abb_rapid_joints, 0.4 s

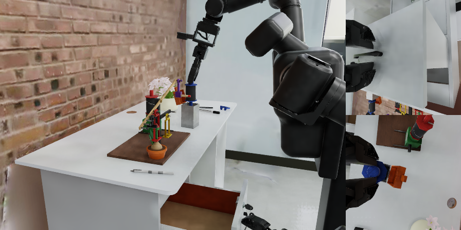R joints 4 -159 -2 -100 -158 55 1, 438 -313 226, 30 3 -95, 10 -99 0, 26. L joints 60 7 5 -101 73 21 -53, 109 139 -179, 86 -49 -13, 12 -6 99, 29. Camera 55 958 423, 34 -90 -27, -94 -35 0
T_ROB_R: MoveAbsJ [3.8,-158.7,-1.6,-100.1,-157.6,54.6,0.7], vmax, fine, tool0;
T_ROB_R: g_MoveTo 25.6;
T_ROB_L: MoveAbsJ [60.0,7.4,5.5,-100.8,73.0,20.8,-52.6], vmax, fine, tool0;
T_ROB_L: g_MoveTo 29.1;

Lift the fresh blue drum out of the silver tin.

T_ROB_R: MoveAbsJ [3.1,-158.6,-2.8,-96.6,-157.5,58.4,1.0], vmax, fine, tool0;
T_ROB_R: g_MoveTo 0.0;
T_ROB_L: MoveAbsJ [60.1,7.5,5.6,-100.7,73.0,20.8,-52.4], vmax, fine, tool0;
T_ROB_L: g_MoveTo 30.0;
